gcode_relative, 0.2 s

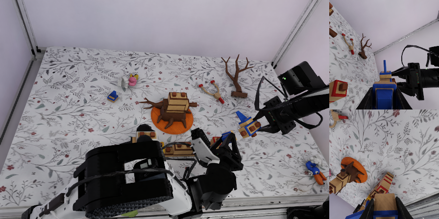R 256 -209 164, 25 29 -92, -81 -46 -36, 31. L 195 -87 178, 88 -47 8, -28 -36 89, 31. Camera -122 206 699, 62 -18 -77, -10 -98 15

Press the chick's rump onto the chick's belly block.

T1 G91 G1 X0.0 Y0.0 Z0.0 A0.0 B0.0 C0.0 S18.2
T2 G91 G1 X0.2 Y-6.1 Z-8.9 A-1.1 B0.2 C-0.2 S0.0
